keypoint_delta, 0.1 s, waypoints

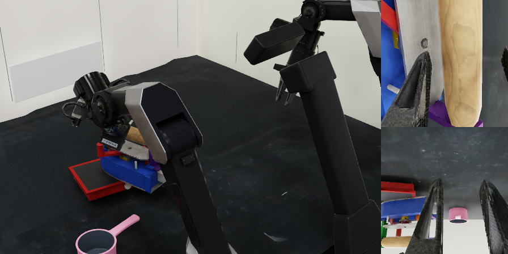R 245 664 1341, -35 90 -28, 64 1 -77, 31. L -152 661 1171, 11 62 78, 38 -75 55, 55. Camera 843, 0 49 87, 100 0 0

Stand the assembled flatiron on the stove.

R501501500497499505502499498 L500512515504499501502505495
